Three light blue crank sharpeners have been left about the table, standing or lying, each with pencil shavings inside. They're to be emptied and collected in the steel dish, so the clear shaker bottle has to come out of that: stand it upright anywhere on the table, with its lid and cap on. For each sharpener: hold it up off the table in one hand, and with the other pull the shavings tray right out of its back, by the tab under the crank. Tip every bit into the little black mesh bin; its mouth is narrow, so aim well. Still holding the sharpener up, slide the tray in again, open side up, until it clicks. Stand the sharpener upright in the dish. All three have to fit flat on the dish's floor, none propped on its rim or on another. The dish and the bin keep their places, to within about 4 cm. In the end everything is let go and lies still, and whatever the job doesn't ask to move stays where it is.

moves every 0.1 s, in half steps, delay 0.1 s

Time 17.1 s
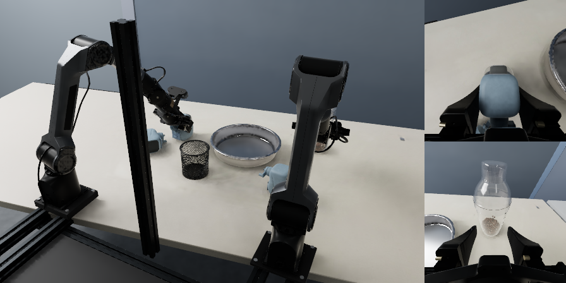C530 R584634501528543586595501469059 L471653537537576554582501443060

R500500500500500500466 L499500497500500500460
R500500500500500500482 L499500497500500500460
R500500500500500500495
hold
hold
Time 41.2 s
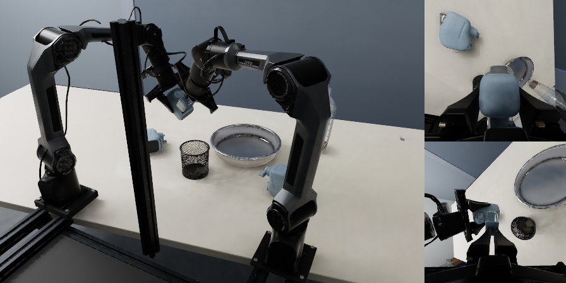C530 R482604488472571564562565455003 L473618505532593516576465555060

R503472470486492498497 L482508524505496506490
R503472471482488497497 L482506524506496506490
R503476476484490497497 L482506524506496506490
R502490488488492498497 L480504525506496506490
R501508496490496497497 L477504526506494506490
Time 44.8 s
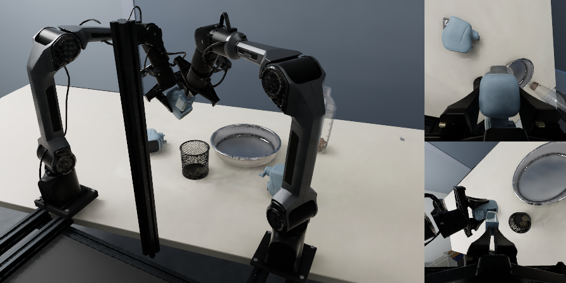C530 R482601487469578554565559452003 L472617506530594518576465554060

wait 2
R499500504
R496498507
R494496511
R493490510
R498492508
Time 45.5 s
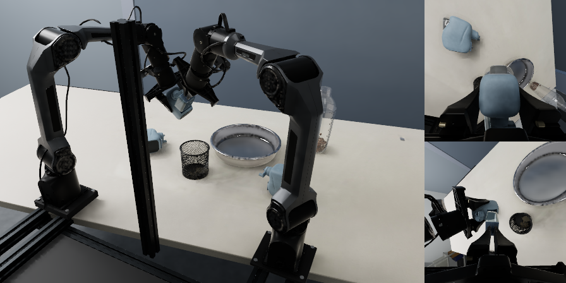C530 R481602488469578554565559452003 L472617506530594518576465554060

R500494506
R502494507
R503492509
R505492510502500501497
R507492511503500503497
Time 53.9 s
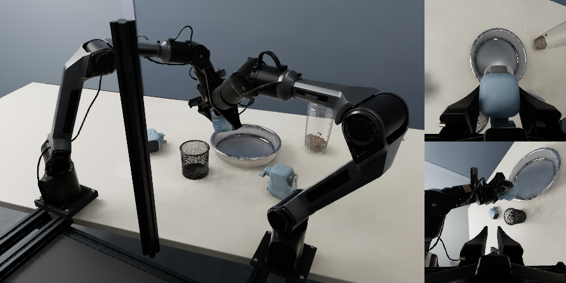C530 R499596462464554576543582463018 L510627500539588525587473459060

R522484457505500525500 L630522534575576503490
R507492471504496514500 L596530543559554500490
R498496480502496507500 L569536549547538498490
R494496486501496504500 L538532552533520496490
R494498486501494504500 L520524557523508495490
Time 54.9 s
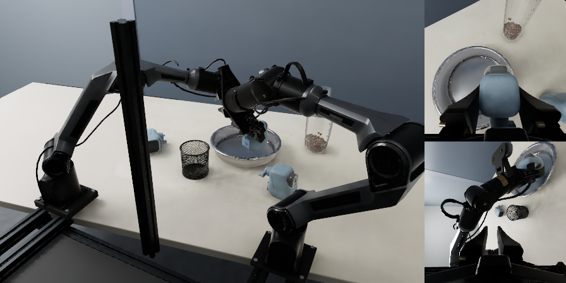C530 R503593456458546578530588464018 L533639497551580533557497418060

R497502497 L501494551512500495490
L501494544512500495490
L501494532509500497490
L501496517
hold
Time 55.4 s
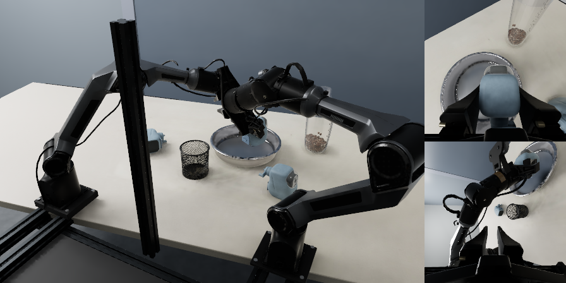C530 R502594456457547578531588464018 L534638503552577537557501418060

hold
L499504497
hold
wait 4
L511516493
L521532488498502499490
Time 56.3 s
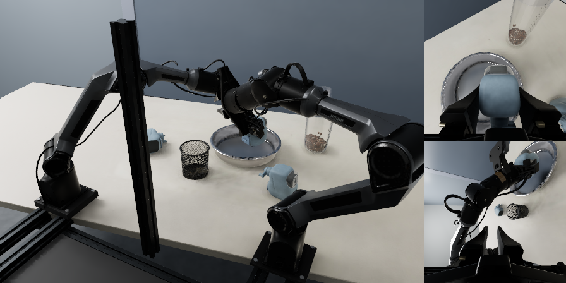C530 R502594456457547578531588464018 L534639504552577537557501418060

L521544488
L518544489
L513528492
L508522494
L505522497
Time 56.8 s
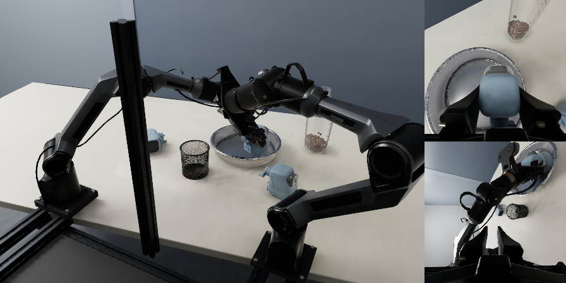C530 R503594456457547578530588464018 L535647503552577536556501417060

L503522497
L501520496
L501520496
L502520494
L504520495
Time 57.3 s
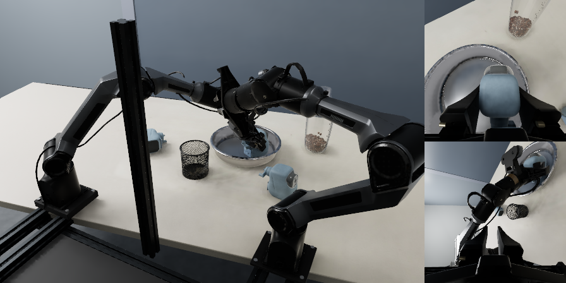C530 R503594456457547578530588464018 L536651503553577537557501418060

L502514494
L502508494
L501502496
L501502496
L501502496
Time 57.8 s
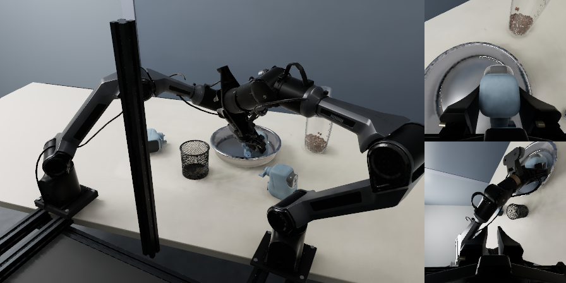C530 R503594456457547578530588464018 L536653503553576537557501417060

L501502496
L501502496
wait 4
R500500500500500500540 L500502500500500500514
R500500500500500500540 L499500502500500500513
R500500500500500500540 L493490496500500500512
R500500500500500500538 L485482493
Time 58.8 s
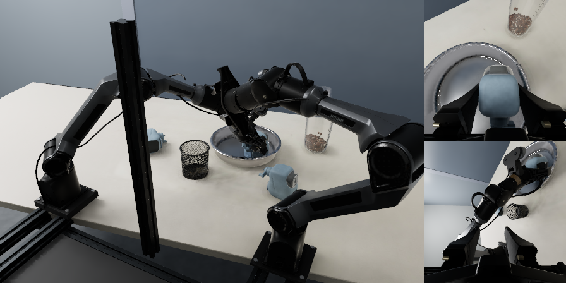C530 R503594456457547578530588464051 L536653502553576537556501417071

R500500500500500500525 L473462485
R500500500500500500510 L463444478
L470422482
L476410488
L484414503496494499500
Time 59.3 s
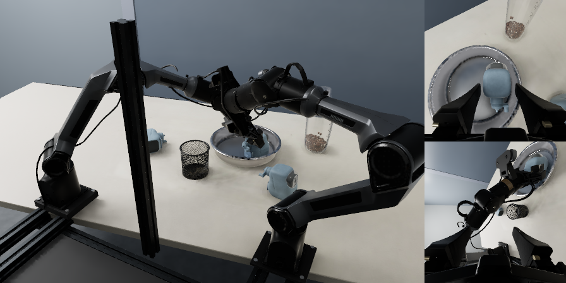C530 R503594456457547578530588464089 L532643499554576537556500417072

L492418512494490494500
R506508506506496489500 L489436534490484491500
R511518512510492480500 L481452553487478488500
R530540526516484455500 L461480576490476493500
R547558536520478437500 L448498586490476497500
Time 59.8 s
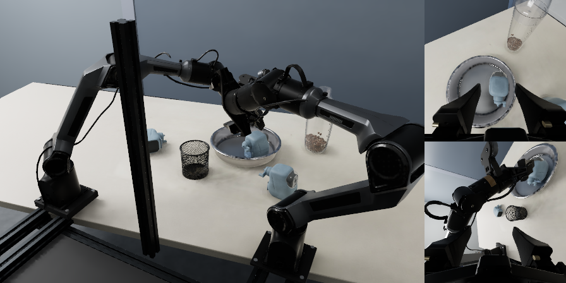C530 R504595457458547578537587468089 L531630503555574538562495422072

R575574540518472416500 L444514577495482503500
R558558529510476434500 L460514548496488505500
R572568531508474423500 L464522535498494508500
R590574526499466416500 L474524523498496506500
R578566518495470429500 L479522514498498506500
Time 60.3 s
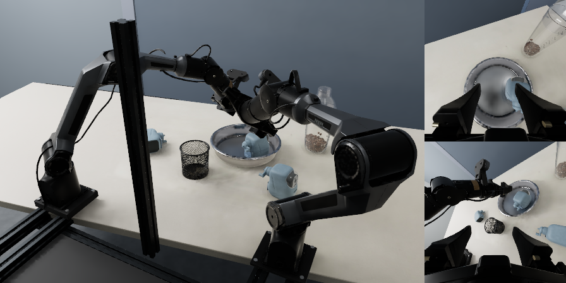C530 R518607463471556578578561485089 L524631515551575542570493428072

R591574510485462420500 L481526513498498506500
R599580491475452421500 L486520510
R584568485474456437500 L489516509
R589568471465444437500 L489514507
R585554462462430448500 L491512508
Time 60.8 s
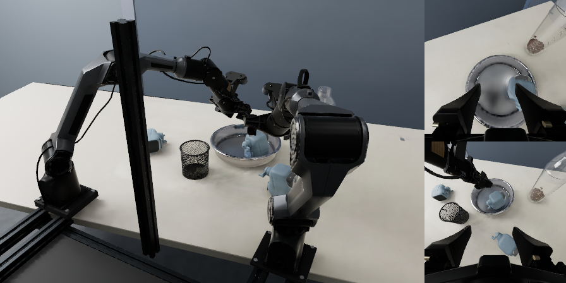C530 R537622463486576564599513506089 L522633516549576542570494429072

R568536465470436461500 L491512508
R564534449465418470500 L491512508
R554522442471412485500 L492510506
R551510436475400494500 L495506503
R524508451486416506500
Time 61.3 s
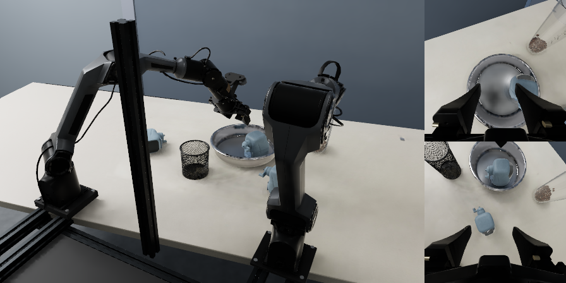C530 R553630453482592536584495554089 L521635517548577542570495429072

R504512468494434513500
R488518486498464512500
R484522499500482508500
R482514503500494508500
R487510502498498508500
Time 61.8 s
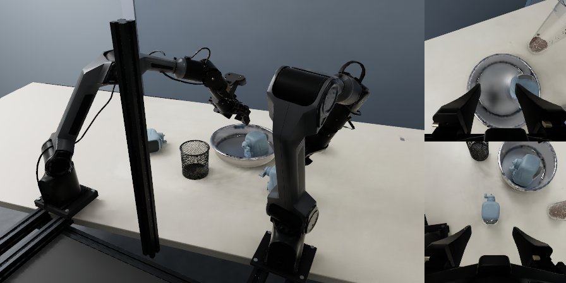C530 R556633448470592524561500579089 L521635517548577542570495429072

R489506503500498506500
R489504503500498506500
R489502503
R489502501498500506500
R491502501
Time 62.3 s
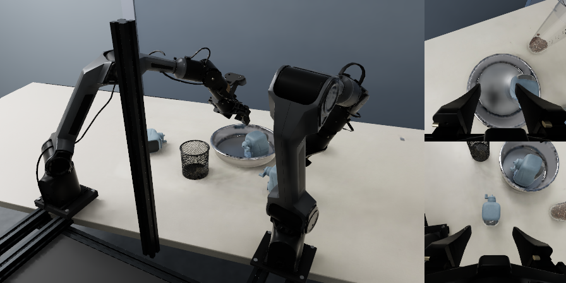C530 R555634448468592524561500579089 L521635517548577542570495429072

R494502500
hold
hold
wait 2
R495514503
R489530503
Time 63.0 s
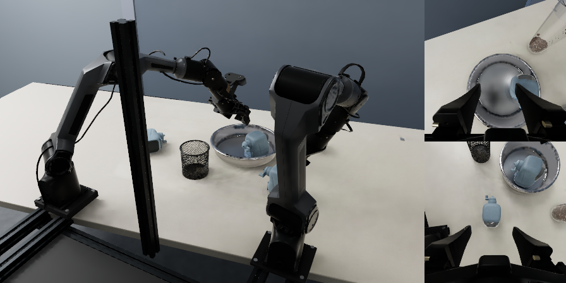C530 R554634448467592523560501580089 L521635517548577542570495429072

R486542506
R487546508
R485554514
R481562519
R481564521
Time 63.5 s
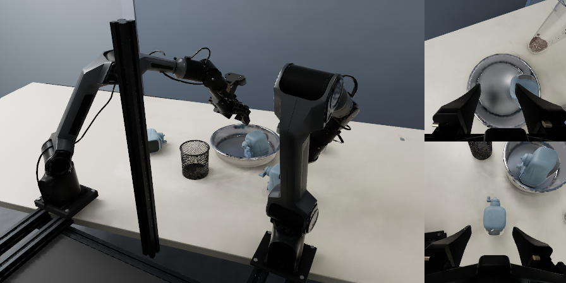C530 R550644449466591522561504579089 L521635517548577542570495429072

R483560522
R488548519
R489540515
R494528511
R496520507
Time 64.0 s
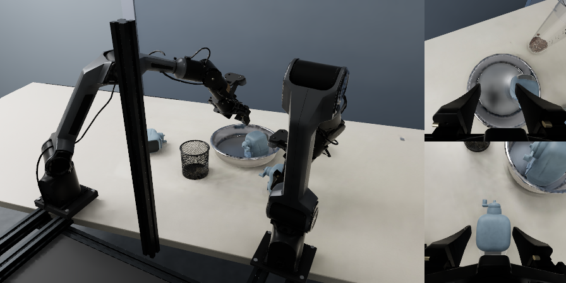C530 R546655453466591523561503579089 L521635517548577542570495429072

R498510506
R501504504
hold
hold
hold
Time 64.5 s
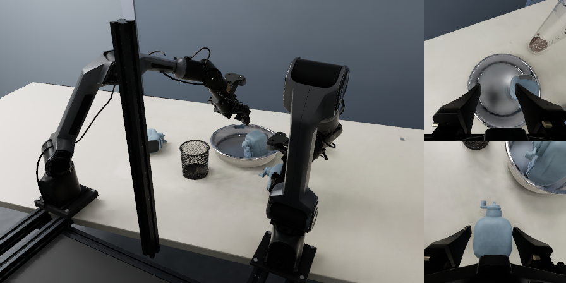C530 R546656453467591523561502579089 L521635517548577542570495429072

R502500501503498499460 L500500500500500500460
R502500501503500499460 L500500500500500500460
R502500501500500500460 L500500500500500500461
R503500499500500500460 L500500500500500500480
R501500498500500500460 L500500500500500500492
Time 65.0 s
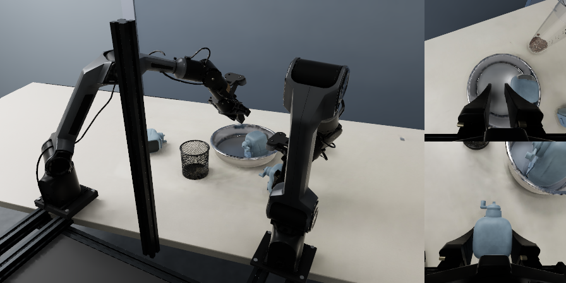C530 R546656453467591523561502579058 L521635517548577542570495429027

R500500500500500500460
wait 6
R499486497 L499496497506508500500
R499474497497502501490 L499494496514516502500
R497450497 L497488491529532503500
R496428501499500502490 L497476491543544503500
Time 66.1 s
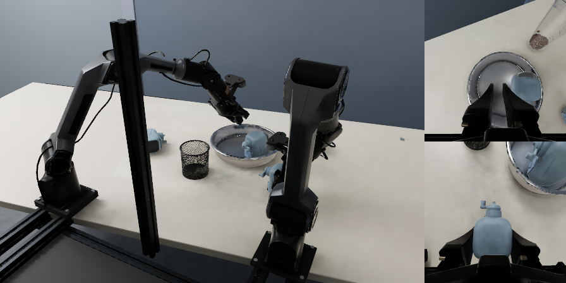C530 R545655453467592523561503579058 L520636516549577542567498426019

R476412503508488502490 L492462485561562505500
R456404501514478502490 L493454477572576506500
R422396501523466507490 L491446462582588507500
R399388502528458511490 L488442452586594506500
R393388506533458515490 L482440436589596505500
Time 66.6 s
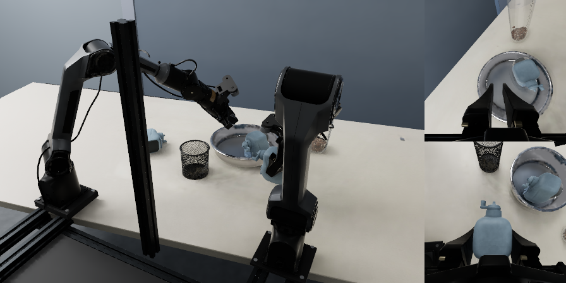C530 R540642452463590524554499584058 L517632513563564544533529410019

R394390511536462518490 L478440422589598503500
R412402514532470518490 L469444406590596499500
R426412515528476517490 L463446392589596497500
R448432513521484513490 L454452374588596492500
R463446511518488510490 L444454363588594488500
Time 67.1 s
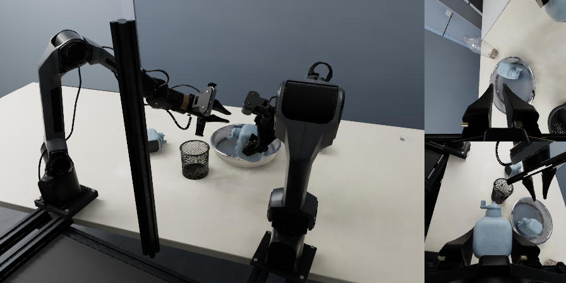C530 R520623454447579530532486594058 L511622494588544520472580447019

R479462508511492506490 L441460362581588483500
R487470507509496505490 L439464366575582482500
R491476503505498504490 L448472385560568481500
R492478504506498502490 L457478403552556483500
R494480505 L487490433534536485500
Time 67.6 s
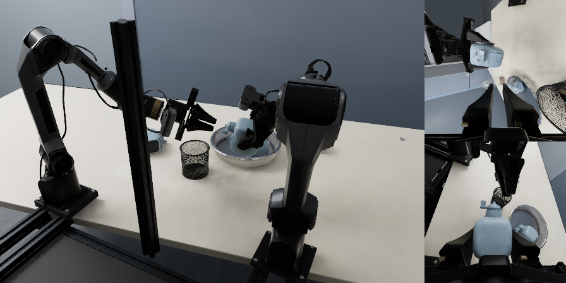C530 R517620455444577531529483594058 L500615467593533485469594512019

R494480505 L512498454522522490500
R495482503 L527504475510510495500
R496488501 L532508485503504497500
R497494501 L524502497
L516498503
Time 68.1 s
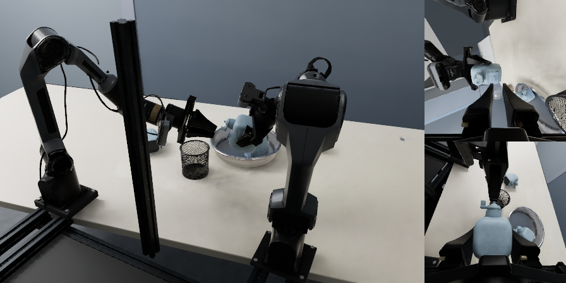C530 R516618455443576532528480594058 L501615459592530476476593528019

L509496505
L507496504
L508496502
L508496502
L506496502
hold
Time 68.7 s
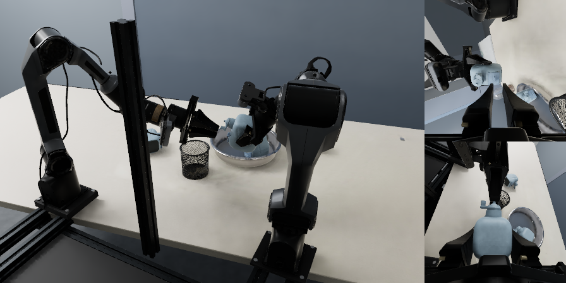C530 R516617455443576532527480594058 L502615459593530477477593528019

hold
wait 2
L512500495501500496500
L522500490500500492500
L528498486501500490500
L520494490501500490500
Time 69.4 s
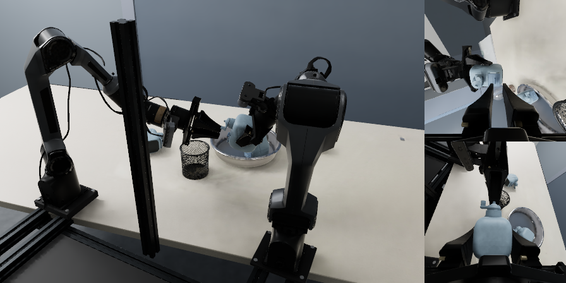C530 R516617455443576532527480594058 L505616459593528477479594528019

L517494493500502494500
L516494495
L513496493
L513498493
L514500496
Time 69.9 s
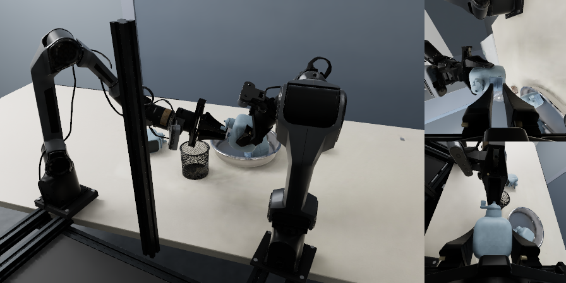C530 R516617455443576532527480594058 L508616457594526477481594528019

L512500495
L511500497
L509500497
L507500498
hold
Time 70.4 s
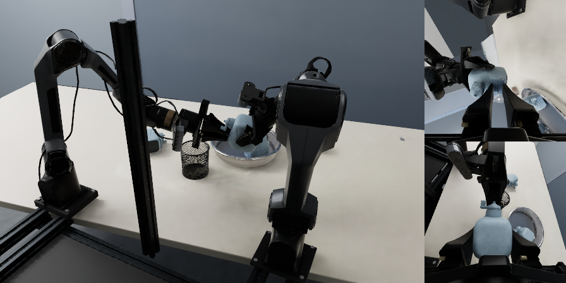C530 R516617455443576532528480594058 L511616457594525476482594528019

hold
hold
hold
L500498500501500498481
L500498500501500498481
L500498500501500498494
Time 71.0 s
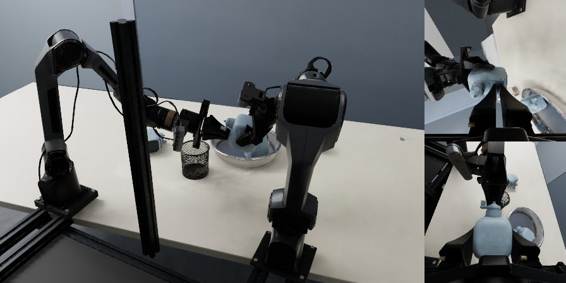C530 R516617455443576532528480594058 L511616457594525476482594528007

hold
L499498497500500500500
hold
R504502501 L496498499501498503498
R508504502501502498490 L495496503
R509506505501504496490 L488496505
R513506506 L481494507
R510506503 L471492506
